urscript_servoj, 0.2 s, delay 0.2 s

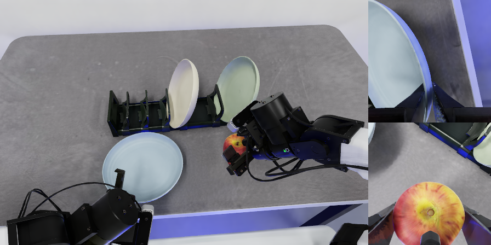R joints 38 67 41 -28 1 -2, 248 -123 97, 45 34 -83, 60 -80 0, 66. L joints -68 51 21 -29 -28 49, 156 130 61, 58 -25 -77, -74 24 -63, 7. Camera -41 25 607, 59 -5 -80, -8 -100 0
servoj([0.6575, 1.1607, 0.7082, -0.4964, 0.0149, -0.0341]) # right
rq_move(62) # right
servoj([-1.1836, 0.8919, 0.3752, -0.5055, -0.4917, 0.8618]) # left
rq_move(235) # left

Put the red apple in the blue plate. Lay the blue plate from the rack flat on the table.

rq_move(90) # right
servoj([-1.1940, 0.9658, 0.2990, -0.3728, -0.5191, 0.8857]) # left
rq_move(255) # left
